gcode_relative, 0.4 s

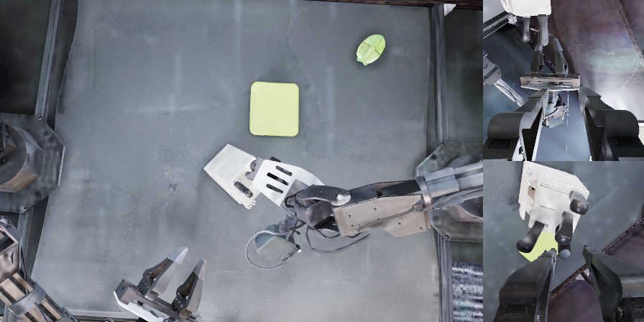R -14 -53 179, 36 44 -82, 26 80 54, 27. L -172 63 206, 83 -54 10, 39 71 59, 34. Camera -164 -12 973, 20 1 -98, 6 -100 1

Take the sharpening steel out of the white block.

T1 G91 G1 X-0.2 Y0.0 Z-0.2 A0.0 B0.0 C0.0 S26.8
T2 G91 G1 X0.0 Y0.0 Z0.0 A0.0 B0.0 C0.0 S32.9
